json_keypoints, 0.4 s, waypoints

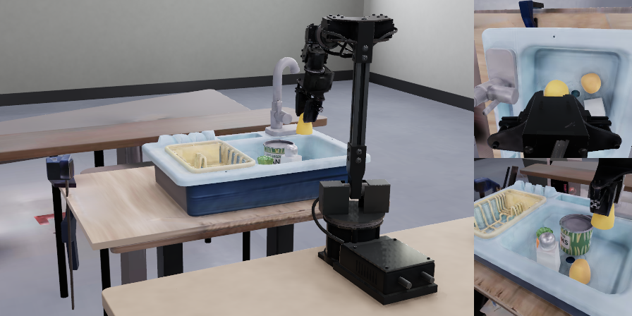R 321 -95 151, 25 0 -97, -97 1 -25, 23. Camera -860 599 450, 87 -40 -28, -42 -91 0
{"arm": {"points": [290.8, -95.6, 267.4, 341.4, -95.4, 156.4, 300.0, -95.2, 145.8]}}

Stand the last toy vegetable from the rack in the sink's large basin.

{"arm": {"points": [287.6, -104.2, 222.6, 333.7, -104.6, 110.4, 299.3, -104.2, 101.9]}}
